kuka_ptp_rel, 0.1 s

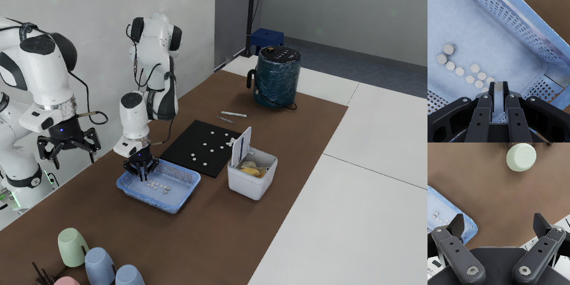R joints 1 -24 -6 -122 -2 99 38, 430 -444 321, 0 0 -100, -66 -75 0, 88. L joints -42 41 -23 -80 17 118 -19, 412 -188 53, -1 0 -100, -72 -69 0, 13. Camera 1109 -836 943, -40 68 -62, 85 52 1

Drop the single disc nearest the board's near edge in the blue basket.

L: PTP_REL {A1 -0.01, A2 -0.04, A3 0.03, A4 -0.02, A5 -0.06, A6 0.00, A7 0.03}
L: GRIP(0.0)
